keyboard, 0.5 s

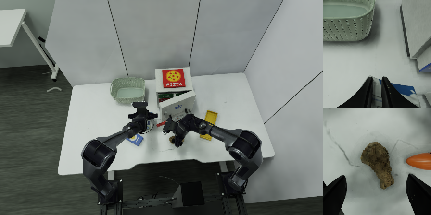R 67 956 342, -15 99 5, 32 0 95, 70. L -115 934 484, 0 74 67, 100 -1 1, 10. Camera 1038, -2 88 48, 100 2 0

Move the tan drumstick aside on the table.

R> x1 L> a1 f7 s4 k1 x10
